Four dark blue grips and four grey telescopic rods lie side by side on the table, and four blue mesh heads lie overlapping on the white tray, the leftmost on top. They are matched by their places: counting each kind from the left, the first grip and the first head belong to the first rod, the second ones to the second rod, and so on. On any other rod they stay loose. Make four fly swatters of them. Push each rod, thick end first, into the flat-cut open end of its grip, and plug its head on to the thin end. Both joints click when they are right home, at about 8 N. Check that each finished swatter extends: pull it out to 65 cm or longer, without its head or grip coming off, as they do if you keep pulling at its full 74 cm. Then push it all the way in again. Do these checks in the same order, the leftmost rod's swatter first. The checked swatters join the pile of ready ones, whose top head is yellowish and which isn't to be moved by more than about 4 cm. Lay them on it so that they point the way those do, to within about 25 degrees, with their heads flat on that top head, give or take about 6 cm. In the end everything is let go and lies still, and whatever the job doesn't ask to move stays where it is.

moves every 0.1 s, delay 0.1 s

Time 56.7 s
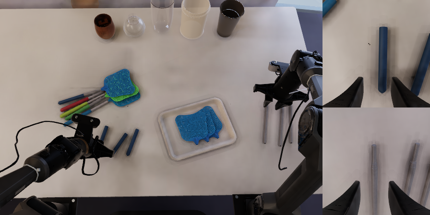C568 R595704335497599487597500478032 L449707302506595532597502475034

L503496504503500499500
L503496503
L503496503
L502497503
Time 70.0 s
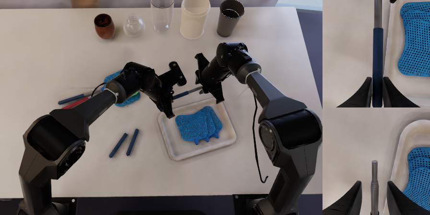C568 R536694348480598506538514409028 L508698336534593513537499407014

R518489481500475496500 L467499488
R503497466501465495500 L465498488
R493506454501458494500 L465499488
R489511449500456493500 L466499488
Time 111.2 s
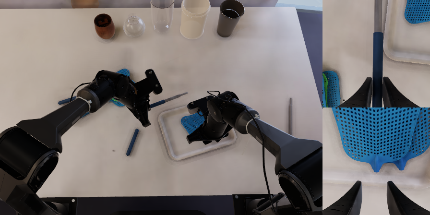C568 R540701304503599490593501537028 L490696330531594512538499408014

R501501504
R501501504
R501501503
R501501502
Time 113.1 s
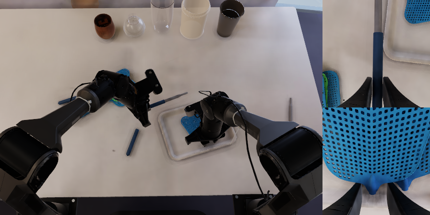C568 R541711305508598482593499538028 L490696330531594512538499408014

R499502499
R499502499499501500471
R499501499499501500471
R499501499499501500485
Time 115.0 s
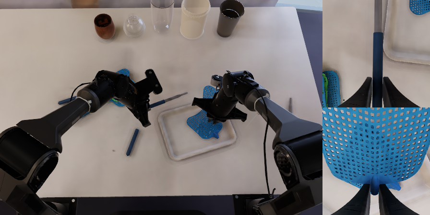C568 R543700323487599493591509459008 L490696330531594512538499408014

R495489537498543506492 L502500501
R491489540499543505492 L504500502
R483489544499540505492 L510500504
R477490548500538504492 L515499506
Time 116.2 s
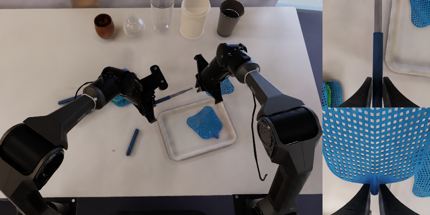C568 R533697348477597505537513408008 L495695333532594513539500408014

R500495499 L501503498
R500496500 L501502499
R500496501 L500501499
R500496501
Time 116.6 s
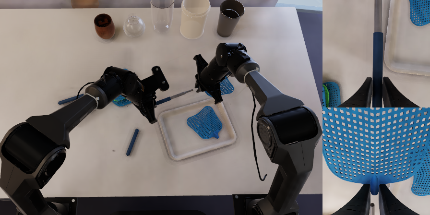C568 R533697348477597504538513408008 L495696332531594512539499408014

R500497500
hold
hold
hold
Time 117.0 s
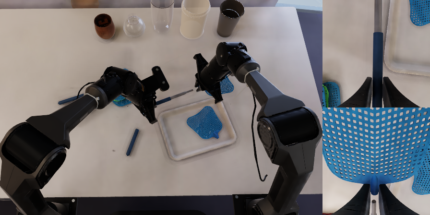C568 R533696348477597505538514409008 L495696332531594512539499408014

hold
L503498500
L505497501
L505496501
L506497502
L507499503
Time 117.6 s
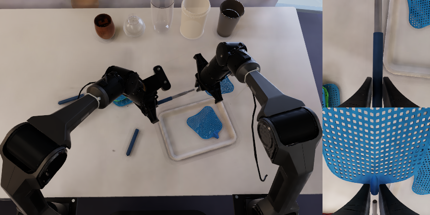C568 R533696348477597505538514409008 L496695332531594512538499408014

L507500503
L505500502
L502500502
hold
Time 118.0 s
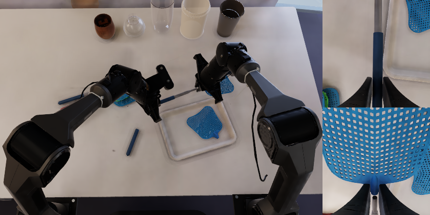C568 R533696348477597505538514408008 L498695333531594512538499408014

hold
hold
L501500501
L503500502
L504500502
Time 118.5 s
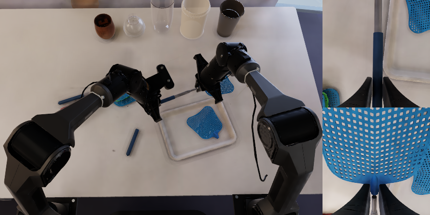C568 R533696348477597505538513408009 L498695333531594512539499408014

L506500502
L506500502
L506500502
L506499501
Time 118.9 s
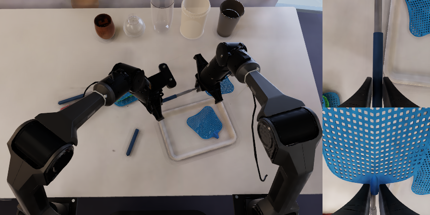C568 R533696348478597505538513409009 L500695334530595512539499408014

L506499502
L506499501
L505499501
L505498501
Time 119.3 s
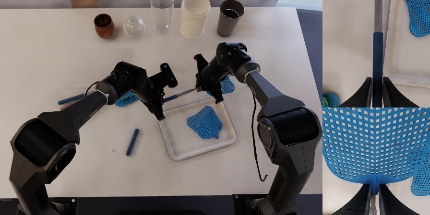C568 R534696348478597505538513409009 L500696334529595511539499408014

L504498501
L504498501
L504498501
L504498501
L504498502
L503498502
L502499502
L501499501
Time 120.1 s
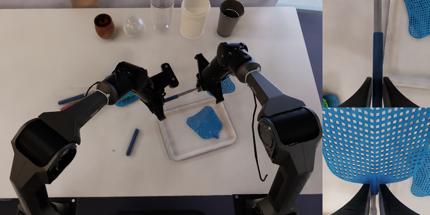C568 R534696348478597505538513408009 L501696334530595511538499408014

L501499501
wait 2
L495500499
L489500496
L478501492
L468500488
R502500501 L474500490
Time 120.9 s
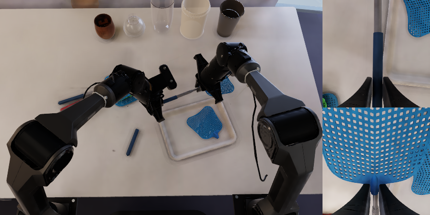C568 R532696348477597505538513409009 L498696332531594513538500408014

R504500502 L484500494
R505500502 L496500498
R504500502 L500500500
R504500502
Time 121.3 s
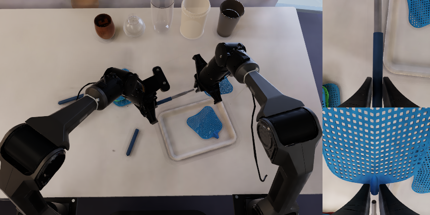C568 R532696348477597505538513409009 L496695332532594514538500408014

R503500502 L498502498
R502500501 L495504495497500502490
L494505495497500502490
L494505496497501502490
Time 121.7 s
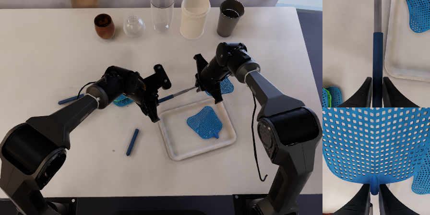C568 R533696348477597505538513408009 L497694333533593514539501408014

L494505495497501502490
L494504496497500502490
L495504496498500502490
L496503497
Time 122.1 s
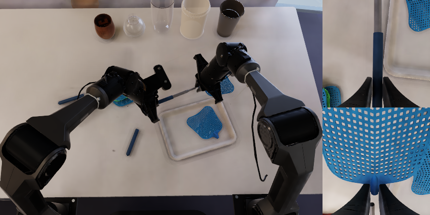C568 R533696348477597505538513408009 L497695332532594513538500408014

L497502498
L497502498
L498502499
hold
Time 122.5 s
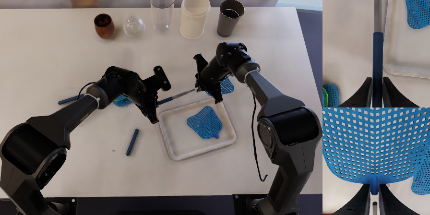C568 R533696348477597505538513408009 L496695332531594512538499407014

hold
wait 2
L503499502
L505499504
L507499504
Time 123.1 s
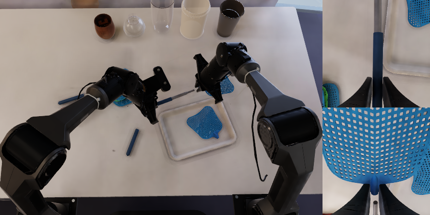C568 R533696348477597505538513408009 L496696332530595512538499408014

L509498505
L507497504
L506497502
L505497501
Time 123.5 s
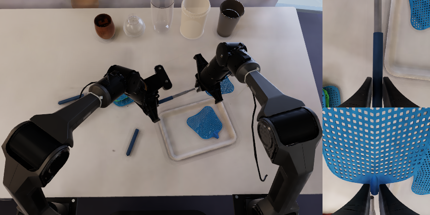C568 R533696348477597505538513408009 L497696333530595512539499408014

L505497501
L504497501
L504498501
L503498500
L502499500
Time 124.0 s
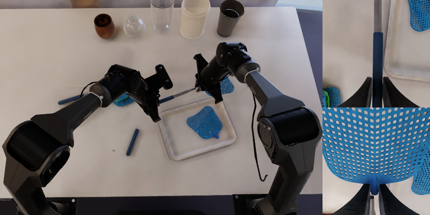C568 R533696348477597505538513408009 L498696333531594512538500408014

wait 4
L503500500
L505500500
L504500500
hold
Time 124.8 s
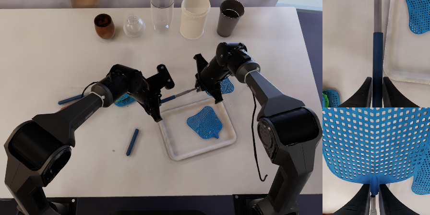C568 R533696348477597505538513408009 L499695333531594512538499408014

hold
hold
L502500501
L503500501
L504500502
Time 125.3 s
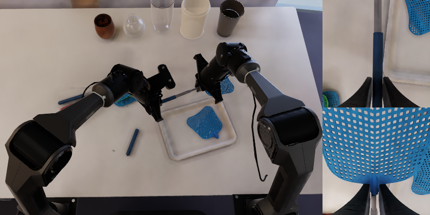C568 R533696348477597505538513408009 L500695333531594512538500408014

L505500502
L505500502
L505500502
L503500501
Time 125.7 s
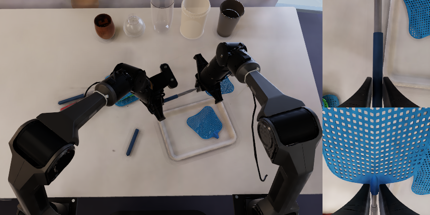C568 R533696348477597505538513408009 L501696334531594512538500408014

hold
hold
hold
hold
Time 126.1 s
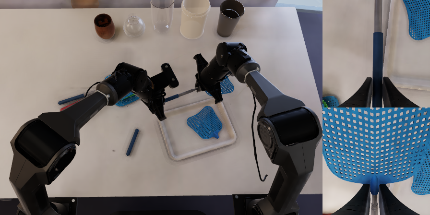C568 R533696348477597505538513408009 L501696334531594512538500408014

R486499492497499503492 L514491507504499495490
R472498483494498507492 L527481514508498489490
R461497475492497509492 L538472520512497485490
R450496467489496512492 L548463526516496480490
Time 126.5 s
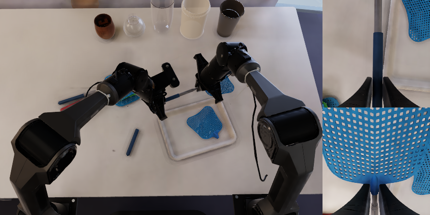C568 R533696348477597505537514408009 L502695335531594513538500408014

R453496468490496511492 L547464525515496481490
R455497469490495509492 L545465523514497482490
R459498470491495508492 L541465521513497483490
R458498470491495508492 L541465521513497483490
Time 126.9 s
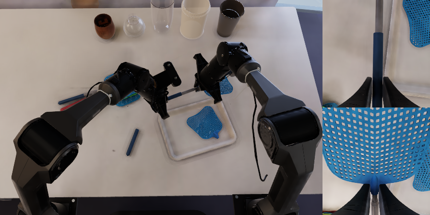C568 R532696348475597505536514408009 L504695336532594514539501408014

R457498470491494508492 L542465521513497483490
R457498470491494508492 L542465521513497483490
R456498469491494508492 L543465520513497483490
R456498469491494508492 L542465520513497483490
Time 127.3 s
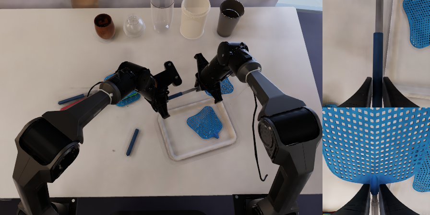C568 R533696348475597505536514408009 L505695336532594514538500408014

R455498469491494508492 L542465520513497483490
R455497469491494509492 L541464520513497483490
R455498469491494509492 L541464520514497483490
R455498469491494509492 L541464519514497483490
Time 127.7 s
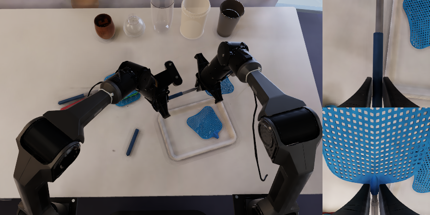C568 R533696348476597505536514408009 L505696336532594514538500408014

R455497469491495509492 L541464519513496483490
R455497469491495509492 L541464519513496483490
R454498469491495509492 L541464519514497483490
R454498469491495509492 L541464520514497483490
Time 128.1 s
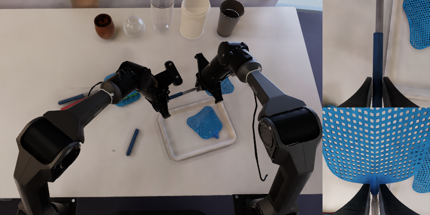C568 R533696348476597505536514408009 L505696336532594514539500408014

R454497469491494509492 L540464520514497483490
R454497469491494509492 L540464520514497483490
R454498469491494509492 L540464520514497483490
R454498469491495509492 L540464520514497483490
R500500500500500500492 L500500500500500500490
hold
R494500497 L504497502
R493500496 L505496502
R497499498 L501496500
R501500499 L497497498501500499490
R512500501499501502492 L486497493501501500490
R522500503 L474497489500502501490
R536501506499503501492 L463499484499503502490
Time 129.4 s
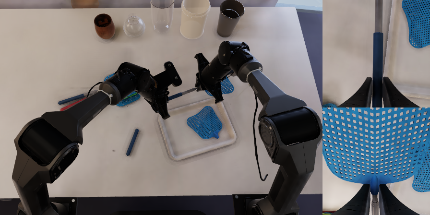C568 R534695348473596503536513407009 L503695335533593514538501408014

R547502509500504499492 L454500483498503504490
R551502510500504499492 L450501483498503505490
R552503508500504499492 L448502482498503505490
R552503507500504499492 L447503482497504505490
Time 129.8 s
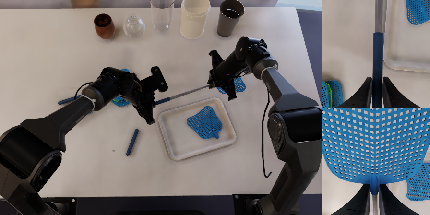C568 R547695351473596504532513406009 L491694330531594513535502406014

R552503507500504499492 L446504482497503506490
R552504506500504499492 L445505482496503506490
R552503505500503499492 L444507480495503507490
R552502504500503499492 L443508480494502507490
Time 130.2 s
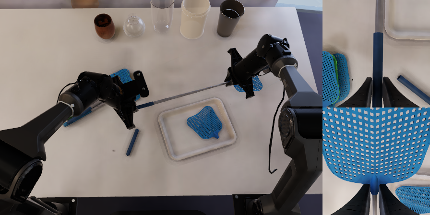C568 R562696353473596506528513405009 L477692327529595512530503405014

R552501504500503499492 L443508480494502507490
R551501503500503499492 L445507482495502507490
R549502502500503499492 L447507483495502506490
R539502501 L457507485495502506490
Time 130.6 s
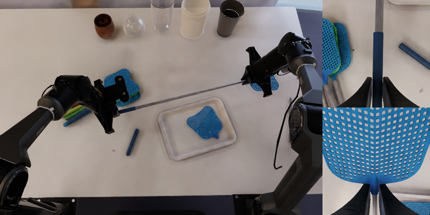C568 R575696354473596506524513404009 L463693323525596509527502404014

R531502500 L466506487496501505490
R520501500 L477506489496500504490
R514501501 L483506490497500503490
R511501501 L486506491497500503490
